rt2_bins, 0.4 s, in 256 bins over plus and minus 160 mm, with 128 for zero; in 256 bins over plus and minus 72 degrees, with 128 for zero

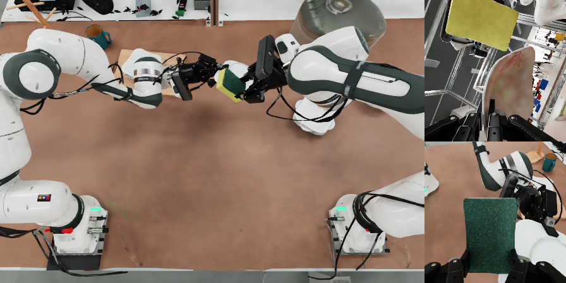R 350 -72 345, 12 70 -71, 99 -16 0, 54. L 469 -33 292, -14 -91 38, -38 -31 -87, 10. Camera -92 7 1032, 36 1 -93, 0 -100 -1

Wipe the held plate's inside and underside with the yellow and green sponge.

0 128 127 128 128 128 128 216 128 128 128 128 128 128 254
